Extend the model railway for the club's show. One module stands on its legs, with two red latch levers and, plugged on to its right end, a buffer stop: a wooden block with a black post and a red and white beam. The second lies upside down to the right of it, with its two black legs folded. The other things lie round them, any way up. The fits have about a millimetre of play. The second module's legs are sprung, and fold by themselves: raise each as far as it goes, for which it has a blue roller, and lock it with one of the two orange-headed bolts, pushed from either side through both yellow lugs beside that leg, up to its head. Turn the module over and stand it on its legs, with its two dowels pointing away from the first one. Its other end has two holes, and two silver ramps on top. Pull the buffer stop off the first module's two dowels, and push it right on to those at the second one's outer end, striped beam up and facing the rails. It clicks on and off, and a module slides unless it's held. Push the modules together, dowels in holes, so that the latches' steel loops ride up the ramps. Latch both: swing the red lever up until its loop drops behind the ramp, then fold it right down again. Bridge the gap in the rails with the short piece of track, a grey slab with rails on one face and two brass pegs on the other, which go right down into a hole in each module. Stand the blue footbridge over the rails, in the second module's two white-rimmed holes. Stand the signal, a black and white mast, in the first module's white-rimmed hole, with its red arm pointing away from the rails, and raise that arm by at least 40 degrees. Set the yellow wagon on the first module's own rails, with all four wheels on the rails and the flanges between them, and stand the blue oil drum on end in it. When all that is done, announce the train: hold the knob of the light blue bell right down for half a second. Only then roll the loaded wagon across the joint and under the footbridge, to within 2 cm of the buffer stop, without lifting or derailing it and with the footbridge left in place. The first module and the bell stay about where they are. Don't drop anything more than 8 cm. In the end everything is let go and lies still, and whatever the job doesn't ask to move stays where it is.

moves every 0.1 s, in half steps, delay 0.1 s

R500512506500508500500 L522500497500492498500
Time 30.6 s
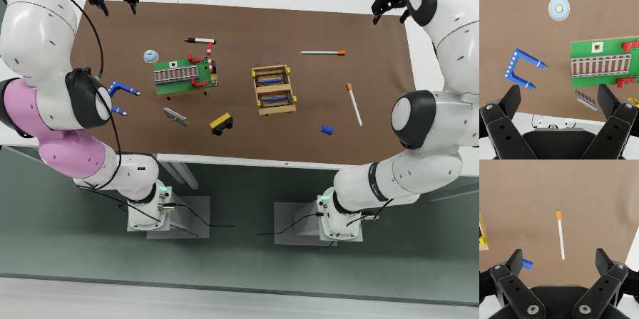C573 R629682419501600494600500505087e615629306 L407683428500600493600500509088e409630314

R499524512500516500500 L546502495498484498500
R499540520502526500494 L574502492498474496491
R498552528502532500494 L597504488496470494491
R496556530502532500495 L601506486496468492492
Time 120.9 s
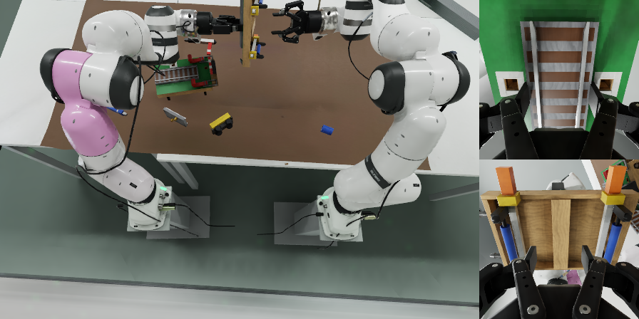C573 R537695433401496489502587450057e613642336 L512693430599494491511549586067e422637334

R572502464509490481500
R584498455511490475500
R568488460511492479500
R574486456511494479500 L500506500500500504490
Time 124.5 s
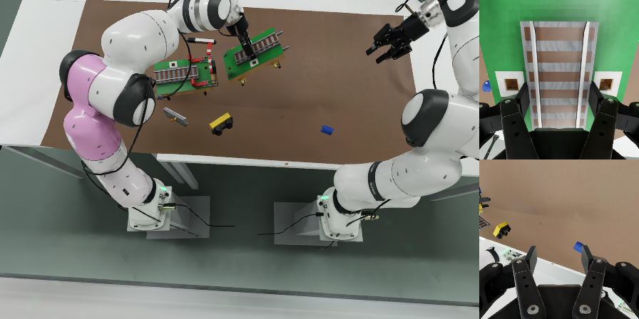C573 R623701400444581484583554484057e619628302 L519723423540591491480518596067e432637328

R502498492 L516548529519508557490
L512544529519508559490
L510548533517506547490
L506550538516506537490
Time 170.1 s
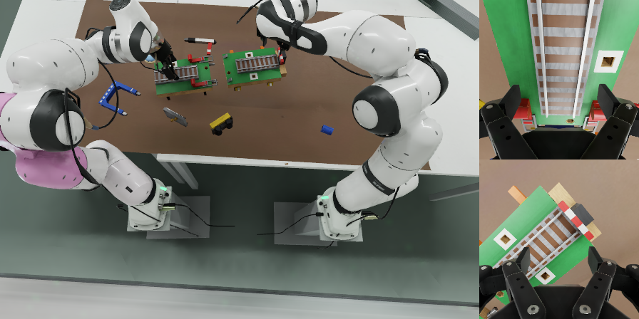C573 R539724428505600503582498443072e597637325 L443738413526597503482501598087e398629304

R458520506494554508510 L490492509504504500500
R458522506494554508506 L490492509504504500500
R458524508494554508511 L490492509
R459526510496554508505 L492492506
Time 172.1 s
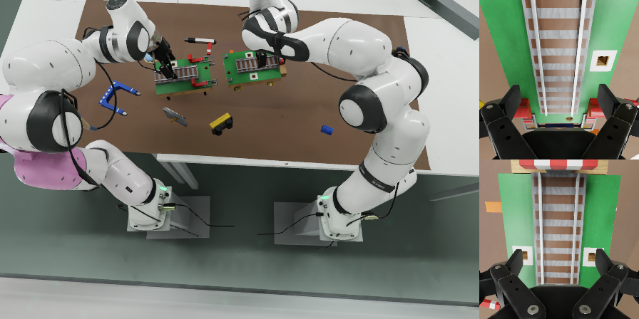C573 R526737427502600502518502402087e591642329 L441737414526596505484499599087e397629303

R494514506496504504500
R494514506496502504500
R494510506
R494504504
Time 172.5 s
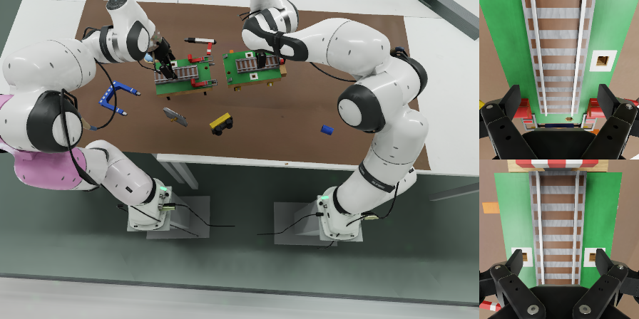C573 R525739427501600501516501401087e590642330 L441737414526596505484499599087e397629303

R496498504
R496494504
R498494504
hold
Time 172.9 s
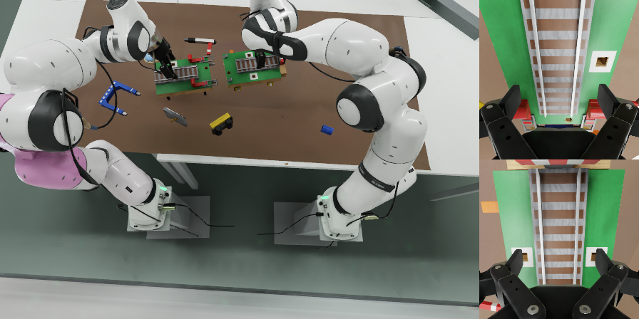C573 R525739427500600501516501401087e590643330 L441737414526597505484500599087e397629303

hold
hold
hold
hold
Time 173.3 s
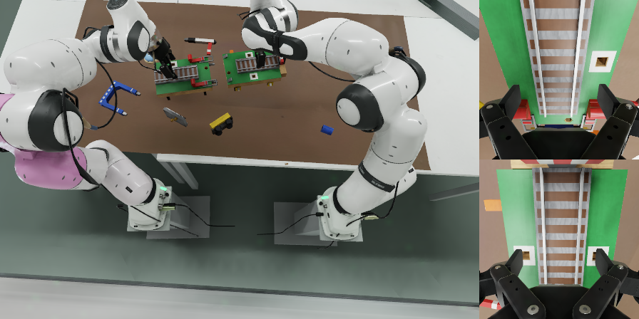C573 R525739428500600501517501401087e590643330 L441737414526597505484500599087e397629303

hold
hold
hold
hold
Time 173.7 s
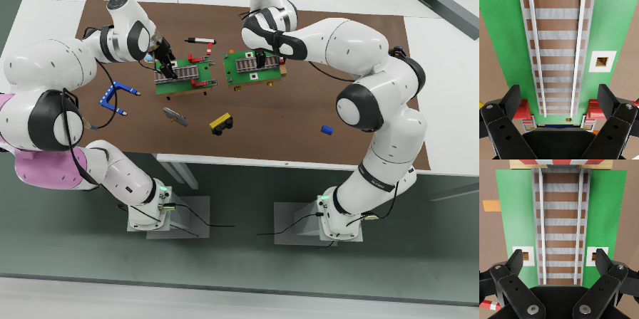C573 R525739427500600500517500401087e590643331 L441737414526597505484500599087e397629303

hold
R498506498 L502506498
R494510496 L506514500
R494520496 L508524500
R494526496 L510532499
R494528498 L510536499
R496522500 L510530497
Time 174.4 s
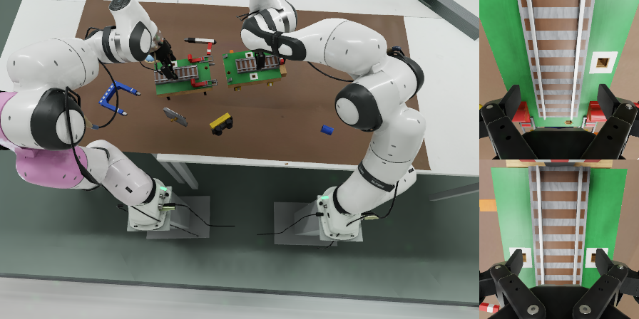C573 R524741427501600499517499401087e589643331 L442739414525597504484500599087e398629304

R496520502 L508526498
R496518502 L508524498
R496520502 L508524496
R496522500 L510526495
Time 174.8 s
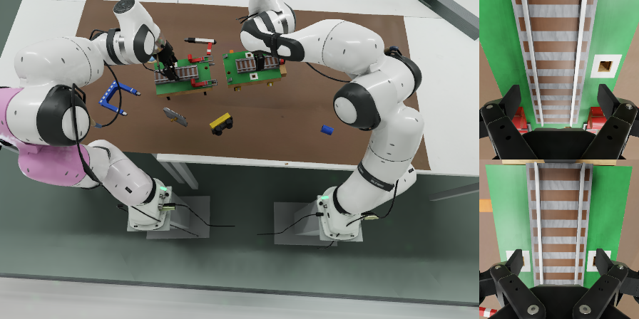C573 R524744427501600499517499401087e589644332 L443742415524597504483500599087e400629307

R498520500 L508524496
R498516498 L506520496
R500510498 L504514494
R500506498 L504510494
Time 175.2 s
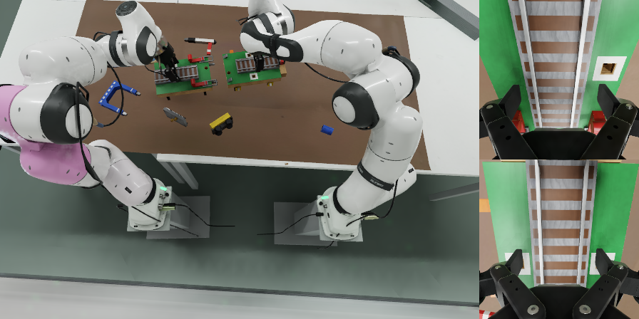C573 R524746427501600499517498401087e588645333 L443744415524597504483500599087e401629308

R500504498 L504508494
R502504496 L504508494
R502502494 L504508494
R504498494 L502504496
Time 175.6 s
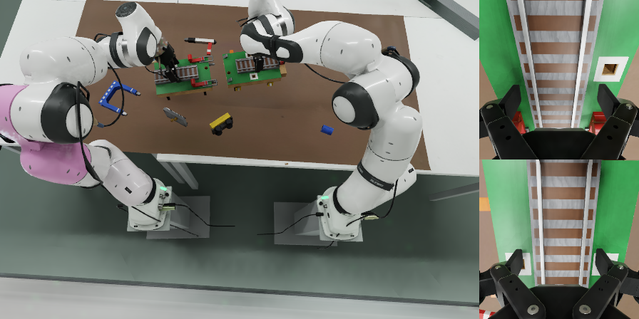C573 R523747428500600500517500402087e588645333 L444745415525597504483500599087e401629308

R504494496
R506492496
R506492496
R506494496
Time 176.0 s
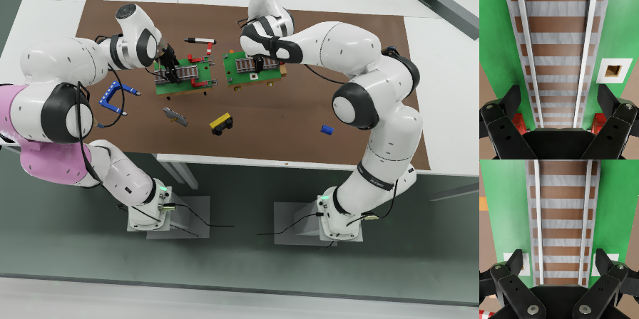C573 R523747427500600500517500402087e588645333 L444746414525597504484500599087e401629308

R504496498
hold
hold
hold
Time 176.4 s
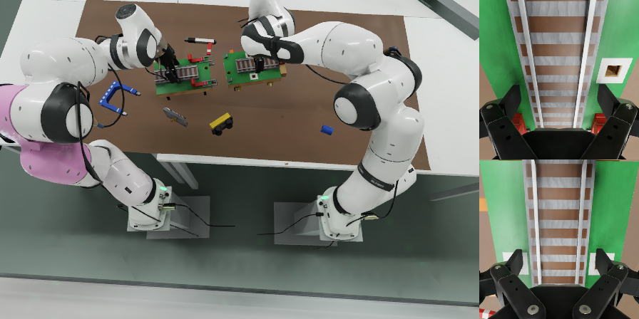C573 R524746427500600500517500401087e589644332 L444746414526597504484500599087e401629308

hold
hold
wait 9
R500502502500500500460 L500502498500500500460
R500502502500500500460 L500502498500500500460
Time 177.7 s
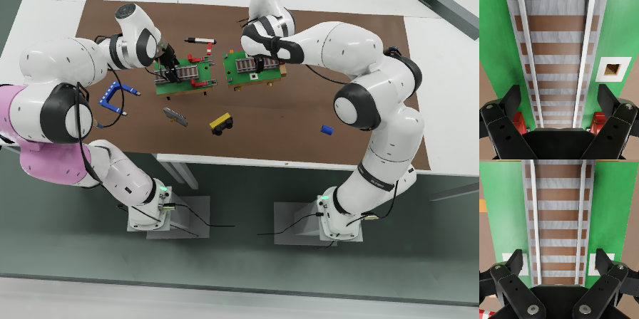C573 R524746427500600500517500401086e589644332 L444745414526596505484499599087e401629308

R500502502500500500460 L500502498500500500460
R500502502500500500460 L500502498500500500460
R500502502500500500460 L500502498500500500460
R500502502500500500460 L500502498500500500460
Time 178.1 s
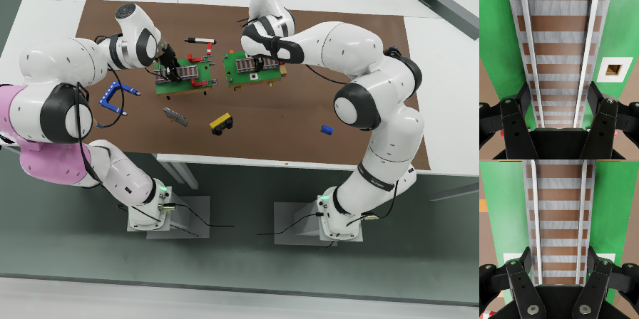C573 R524746427500600500517500401067e589644332 L444745414526596505484499599066e401629308

R500502502500500500460 L500502498500500500460
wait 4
R494496500
R488492499
R478492495
R470494496
R464494494
R466494494
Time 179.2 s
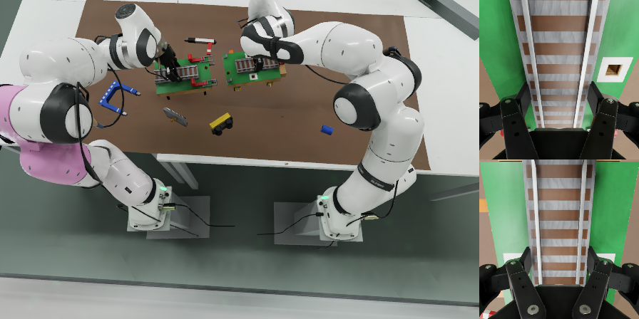C573 R523746427500600501517501401067e588644332 L444745414526596505484499599066e401629308

R466494496
R468494496
R468494496
R464496496
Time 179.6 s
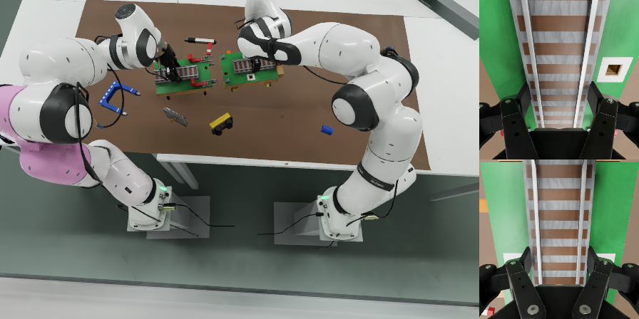C573 R521746426500600501517501401067e587645332 L444745414526596505484499599066e401629308

R466496496
R470496498
R474496497
R478496497
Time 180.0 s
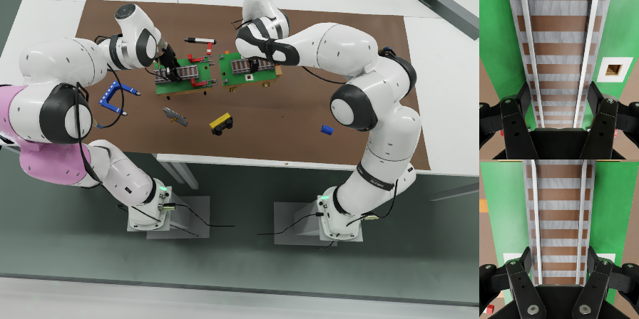C573 R519746426500600501517501401067e587645332 L444745414526596505484499599066e401629308

R478496499
R478496499
R480496499
R486496499
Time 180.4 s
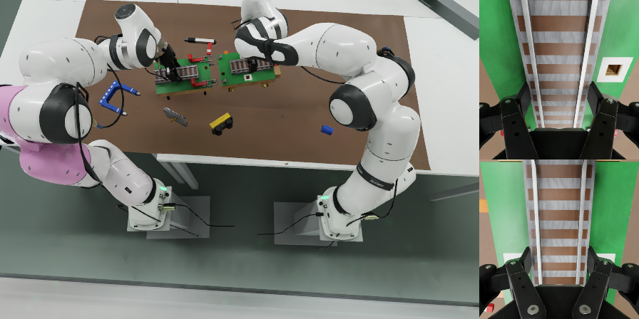C573 R517746426500600501517501401067e586646333 L444745414526596505484499599066e401629308

R494496498
R498496500
R500496500
R502496500
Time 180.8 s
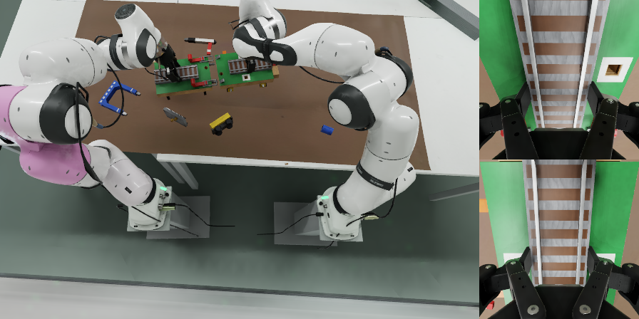C573 R516746426500600501516501401067e586646333 L444745414526596505484499599066e401629308

R502496498
R502496498
R502496498
R498496498
R494496496498502502490
R488498495
R482498495
R480498493
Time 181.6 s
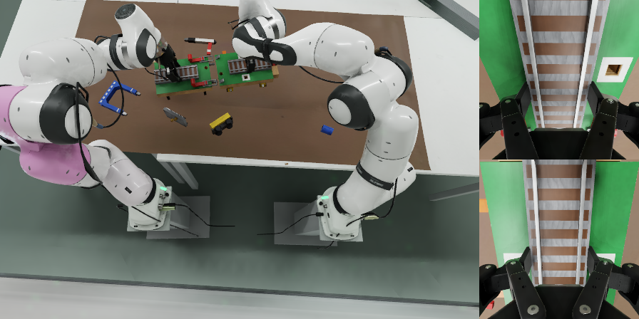C573 R515746426500600500516500401067e585647333 L444745414526596505484499599066e401629308

R478498493
R476500493
R478500493
R478500493
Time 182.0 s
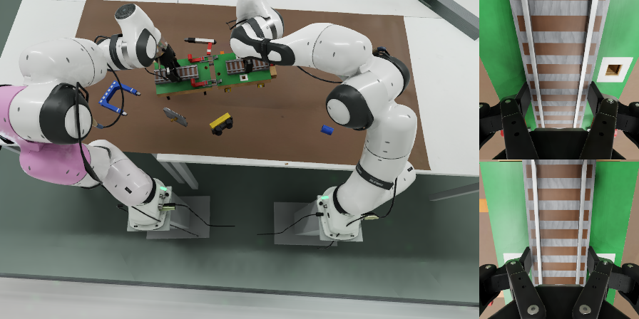C573 R513746425499600500516500401067e585647334 L444745414526596505484499599066e401629308

R476500495
R476500493
R470500494
R463500492
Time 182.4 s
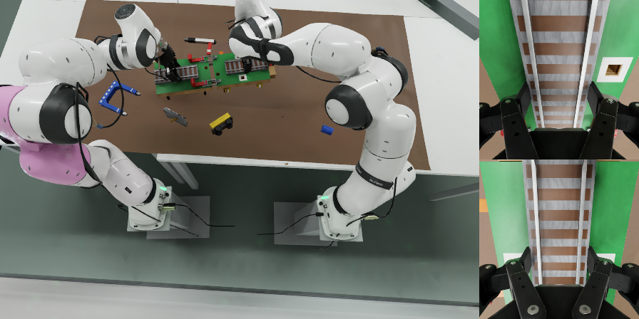C573 R512746425500600500516500401067e584648334 L444745414526596505484499599066e401629307

R461502492
R455502491
R451502489
R447502489
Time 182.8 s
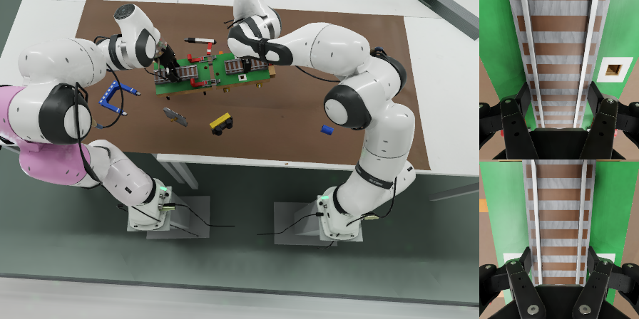C573 R512746425501600500516500401067e583648334 L443745414526596505483499599066e401629307

R449504489
R459504492
R474502495
R484500497 L504502500
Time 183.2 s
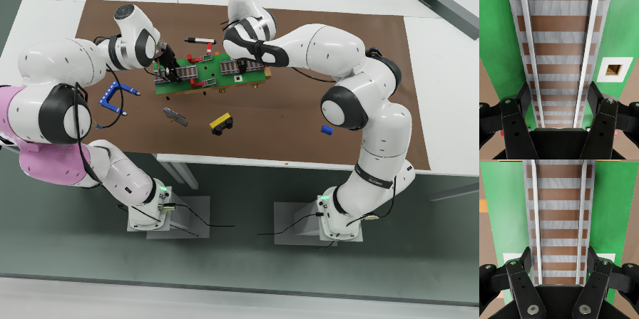C573 R507746424501600500516500401067e582649335 L443745414526596505483499599066e401629307

R484500497 L504502500
R484500497 L504502500
R484500497 L504502500
R484500497 L504502500
R492500498500500502490 L504502500500502502516
R500500500 L504502500500502502516
L498482500500502502516
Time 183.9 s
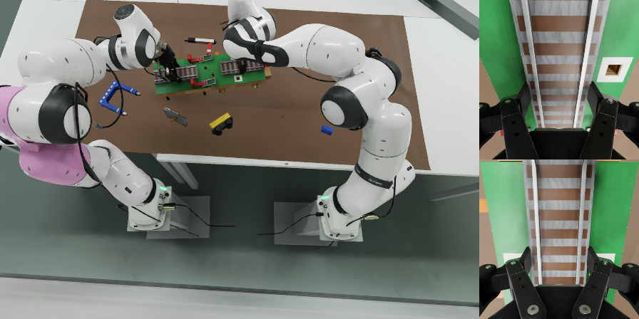C573 R507746424501600500516500401067e582649335 L443745414526596505483499599068e400629307

L494462500500502502512
R500500500500500500515 L484434505
R500500500500500500515 L476412503
R500480500500500500515 L490408493500498502485
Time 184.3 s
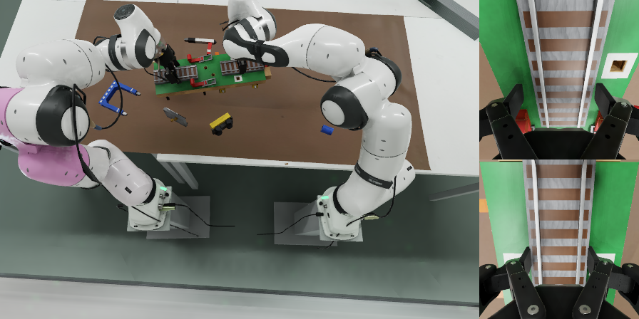C573 R507746424501600500516500401069e582649335 L444744413527596504485500599082e399629306

R500460500500500500511 L505414480500496504485
R506448498 L530440466500496504470
R512440493 L548466457500496506483
R515444489 L550486455500496506485
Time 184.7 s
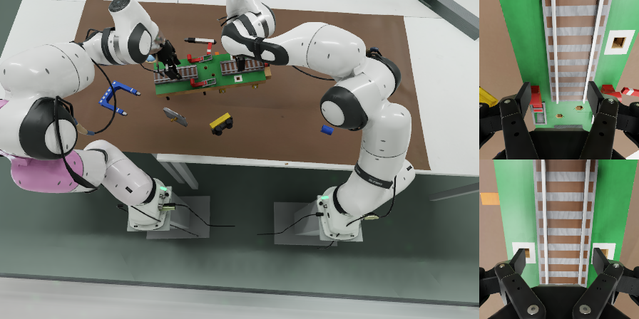C573 R505741425500600501517501401082e582649334 L448734409528596505486500599060e395629299

R525444479500492498500 L546496457500496506494
R534444466502484498500 L542496466502496506500
R547456449504470496500 L525490483502496504500
R562468434508458494500 L510486495504496504500
